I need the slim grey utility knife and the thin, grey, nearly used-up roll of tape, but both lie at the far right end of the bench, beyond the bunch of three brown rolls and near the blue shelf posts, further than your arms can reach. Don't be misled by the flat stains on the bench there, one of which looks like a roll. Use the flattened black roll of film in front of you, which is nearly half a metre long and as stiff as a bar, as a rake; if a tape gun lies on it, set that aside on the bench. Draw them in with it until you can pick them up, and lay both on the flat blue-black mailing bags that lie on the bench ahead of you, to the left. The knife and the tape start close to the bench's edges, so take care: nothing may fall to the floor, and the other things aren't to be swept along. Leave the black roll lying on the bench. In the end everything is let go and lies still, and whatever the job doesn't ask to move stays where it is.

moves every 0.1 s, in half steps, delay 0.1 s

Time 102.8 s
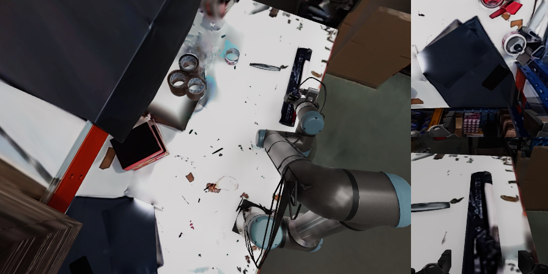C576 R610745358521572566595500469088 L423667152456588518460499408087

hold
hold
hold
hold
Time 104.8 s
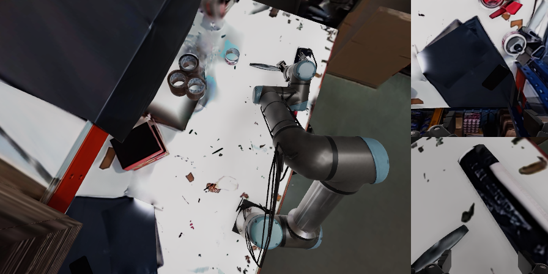C576 R599756394511591541562526426088 L423667152456588518460499408087

R433536594465576538500
R433532581463576534500
R434528569465576529500
R437524556465572524500
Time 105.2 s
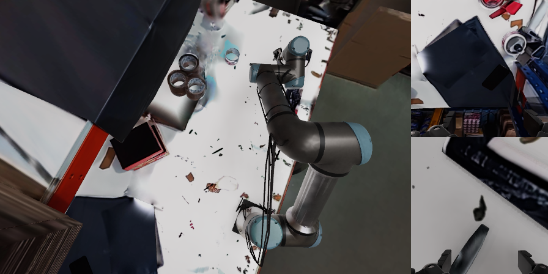C576 R591760406506597525532522408088 L423667152456588518460499408087

R440518546467568519500
R444516535470562515500
R450512525472556512500
R457510517475548508500
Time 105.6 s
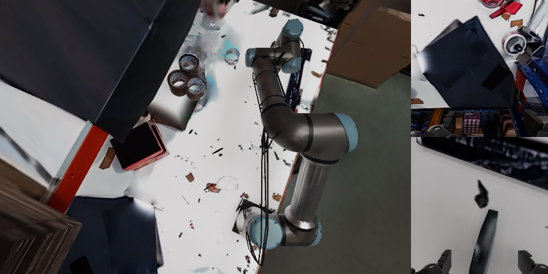C576 R584761413502599511502511401088 L423667152456588518460499408087

R465508511480538505500
R474508506484528504500
R484508504490518503500
R489506501494510501500
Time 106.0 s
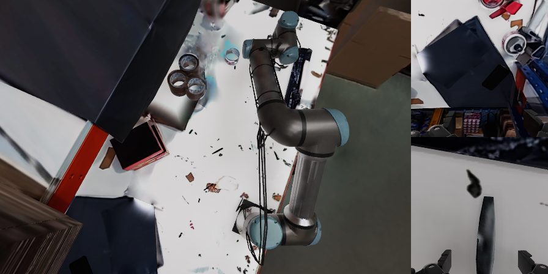C576 R580762414500600502485502401088 L423667152456588518460499408087

R494506501496506502500
R496506500
R497506499
R497506499
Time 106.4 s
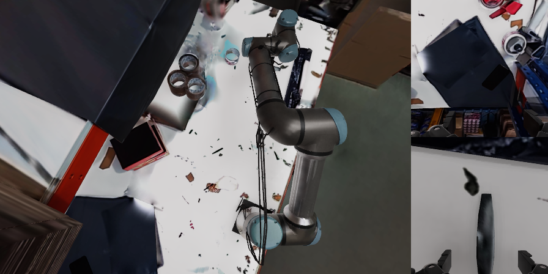C576 R579762415500600500482500402088 L423667152456588518460499408087

R499506498
hold
hold
hold
